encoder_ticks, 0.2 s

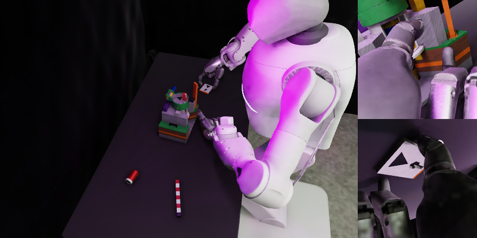R joints 70 -78 -24 108 -89 -21 -20, 338 -304 12, 4 26 -96, -95 32 4, 61, tips -57 -58 203, -55 -132 202, -28 -77 98, -6 -78 91, 12 -85 82. L joints 38 -55 6 112 37 -12 6, 331 9 104, 55 -78 30, -14 -44 -89, 38, tips -50 73 197, -48 120 197, -26 79 99, -6 81 93, 13 87 83. Camera 227 890 994, 16 -67 -72, -97 -22 0
2848,1161,1770,3272,1035,1809,1821,61,-57,-58,203,-55,-132,202,-28,-77,98,-6,-78,91,12,-85,82,2476,1421,2117,3323,2464,1916,2121,38,-50,73,197,-48,120,197,-26,79,99,-6,81,93,13,87,83

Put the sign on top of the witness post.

2846,1165,1769,3268,1034,1805,1821,51,-55,-62,202,-53,-128,202,-28,-77,98,-6,-78,91,12,-85,82,2476,1421,2117,3323,2464,1916,2121,40,-50,74,197,-48,120,197,-26,79,99,-6,81,93,13,87,83
